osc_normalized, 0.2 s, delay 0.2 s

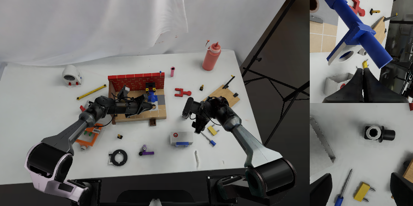R 289 -208 139, 19 6 -98, 90 -42 14, 73. L 333 12 182, 24 -78 -57, 17 -55 82, 0. Camera -7 -10 940, 42 0 -91, -3 -100 -1

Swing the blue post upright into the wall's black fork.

[-0.023, -0.068, -0.052, -0.086, 0.016, 0.189, -0.47, 0.000, 0.000, 0.000, 0.000, 0.000, 0.000, 1.00]
